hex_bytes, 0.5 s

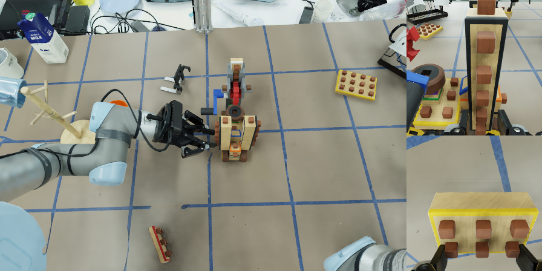R 592 718 193, -48 86 16, -32 0 -95, 77. L -11 686 305, 87 50 2, 2 0 -100, 36. Camera 802, -5 91 42, 100 5 0

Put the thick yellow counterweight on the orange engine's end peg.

73580469D80080080094980080080080080080096D
